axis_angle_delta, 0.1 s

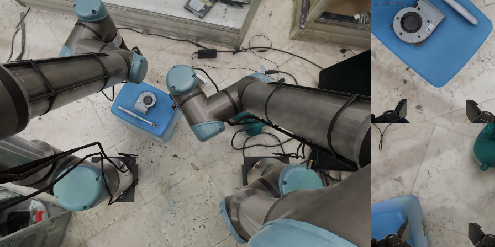R 257 4 182, -2 -5 -100, -64 -77 5, 87. L 435 250 188, -6 -1 -100, -23 97 0, 87. Camera 75 2 941, 17 2 -99, 0 -100 -2

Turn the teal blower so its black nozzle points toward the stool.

right position: 3.6 -10.6 -0.1; rotation: -0.03 0.15 -0.99 31.3; gripper: 8.8
left position: 0.0 0.0 0.0; gripper: 8.8
